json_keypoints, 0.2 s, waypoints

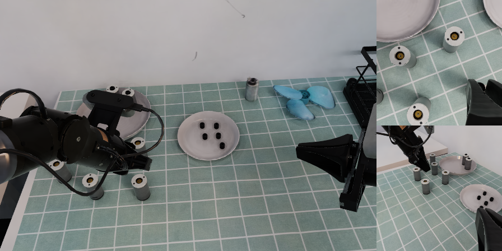R 297 -122 193, 49 81 -32, 85 -52 0, 0. L 366 169 99, 45 -16 -88, -34 -94 0, 11. Camera 18 36 566, 67 3 -74, -1 -100 -5
{"right": {"points": [237.2, -218.4, 232.1, 288.1, -116.4, 193.3, 305.1, -126.9, 193.2]}, "left": {"points": [311.3, 188.8, 203.8, 360.3, 154.8, 98.5, 370.8, 184.1, 98.6]}}

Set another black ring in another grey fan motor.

{"right": {"points": [237.2, -219.1, 231.5, 287.7, -116.7, 193.1, 304.8, -127.2, 192.9]}, "left": {"points": [289.0, 239.4, 194.9, 345.2, 215.8, 90.7, 349.9, 239.9, 90.7]}}
